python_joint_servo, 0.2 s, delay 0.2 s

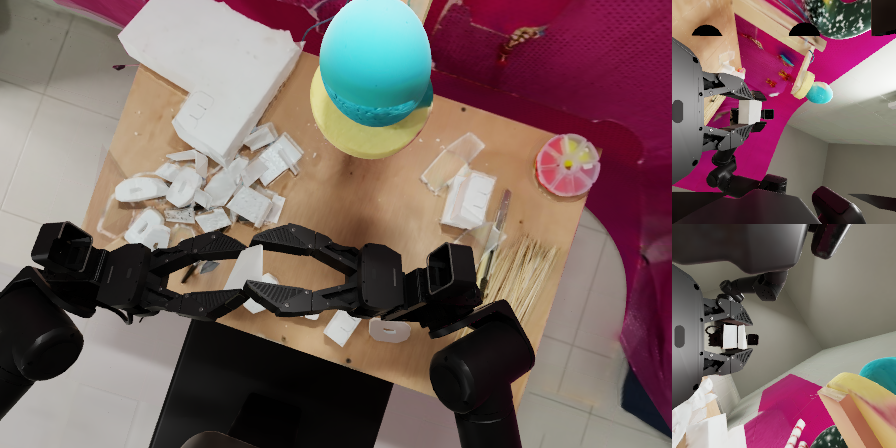R joints 9 -27 20 -119 -51 23 65, 252 60 273, -14 94 31, 87 27 -42, 48. L joints 46 30 3 -130 48 -2 -55, 233 78 249, 40 -89 23, -87 -28 42, 48. Camera 309 -18 749, 3 2 -100, 32 -95 0
right.servo_j([0.152, -0.477, 0.340, -2.084, -0.895, 0.399, 1.127])
right.gripper.move(0.048)
left.servo_j([0.806, 0.528, 0.044, -2.269, 0.834, -0.043, -0.954])
left.gripper.move(0.048)

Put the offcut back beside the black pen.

right.servo_j([0.151, -0.477, 0.341, -2.086, -0.895, 0.398, 1.127])
right.gripper.move(0.038)
left.servo_j([0.806, 0.528, 0.044, -2.270, 0.834, -0.040, -0.952])
left.gripper.move(0.074)
